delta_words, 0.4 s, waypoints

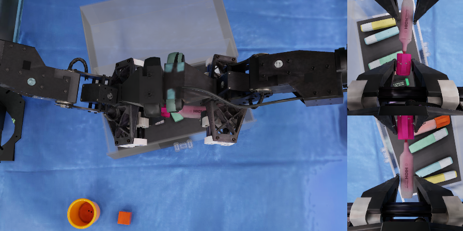R 39 641 164, -33 94 0, 4 1 100, 24. L -47 642 167, 61 79 4, 2 3 -100, 25. Camera 782, -3 97 24, 100 3 0

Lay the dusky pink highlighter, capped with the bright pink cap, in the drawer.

R right 13 down 1 near 1 tipaway 0 close 24 L left 11 up 1 tipaway 0 close 25
